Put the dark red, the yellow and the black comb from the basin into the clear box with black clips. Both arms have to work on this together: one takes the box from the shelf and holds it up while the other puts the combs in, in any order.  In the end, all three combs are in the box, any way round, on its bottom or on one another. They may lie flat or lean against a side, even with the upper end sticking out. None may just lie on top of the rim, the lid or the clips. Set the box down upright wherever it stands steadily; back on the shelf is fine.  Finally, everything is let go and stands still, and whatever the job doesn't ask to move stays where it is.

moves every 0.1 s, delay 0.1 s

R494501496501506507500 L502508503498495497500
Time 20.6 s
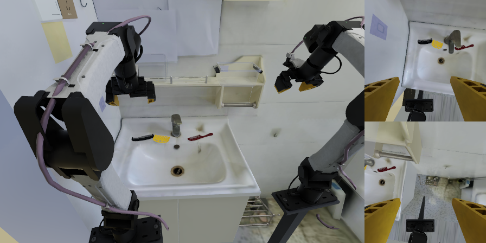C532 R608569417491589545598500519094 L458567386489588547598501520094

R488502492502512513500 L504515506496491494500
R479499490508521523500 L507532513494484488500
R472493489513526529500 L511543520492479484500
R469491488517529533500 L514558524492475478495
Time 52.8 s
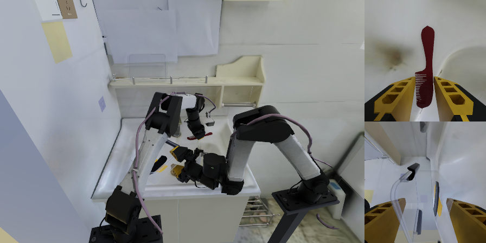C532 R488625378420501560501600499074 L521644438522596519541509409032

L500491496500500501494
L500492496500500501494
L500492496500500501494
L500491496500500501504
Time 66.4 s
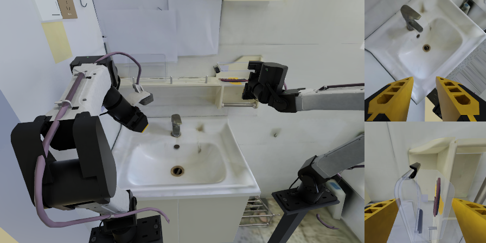C532 R569560433502500600500600500093 L464584373532587539577500436040

R496503466499515500500
R500502464499516500500
R502501469499514500500
R502501475500511500500
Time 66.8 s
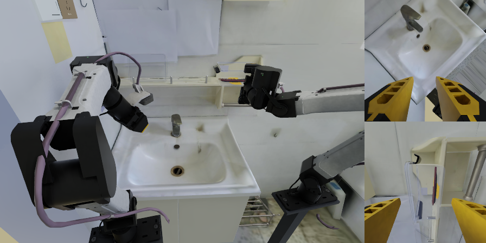C532 R564560422511501599500600499093 L464584373532587539577500436040

R504500485500508500500
R504501491499506499500
R504502495499504498500
R501501496
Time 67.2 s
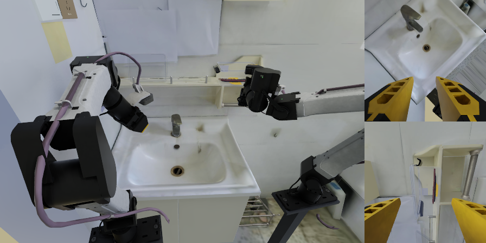C532 R565560419517500599499600500093 L464584373532587539577500436040

R500500497
R500500497
R500500498
R500500498
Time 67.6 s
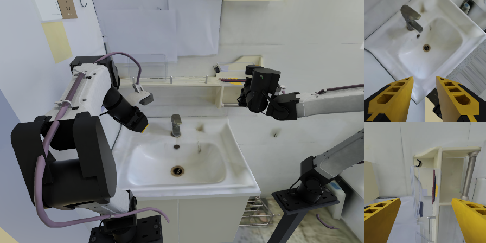C532 R565560418518500598499600500093 L464584373532587539577501436040

hold
hold
hold
hold
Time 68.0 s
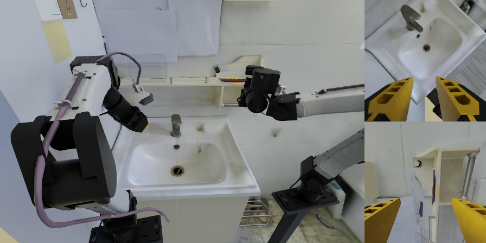C532 R565560418518500598500600500093 L464584373532587539577501436040

hold
hold
hold
hold
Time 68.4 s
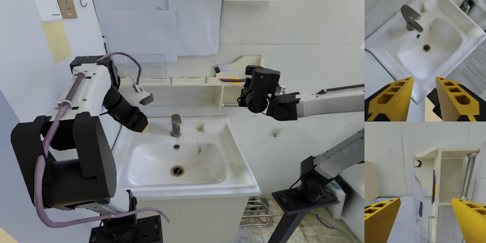C532 R565560418518500598500600500093 L464584373532587539577501436040

hold
hold
hold
hold
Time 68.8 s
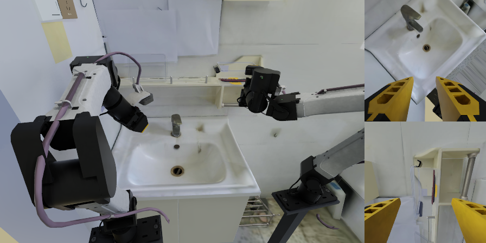C532 R565560418518500598500600500093 L464583373532587539577501436040

hold
hold
hold
hold
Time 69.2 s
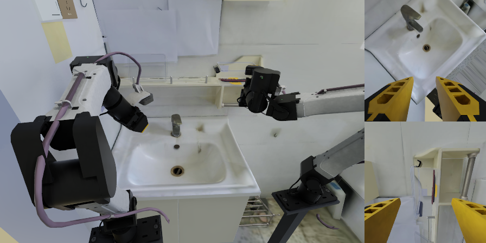C532 R565560418518500598500600500093 L464584373532587539577501436040

done
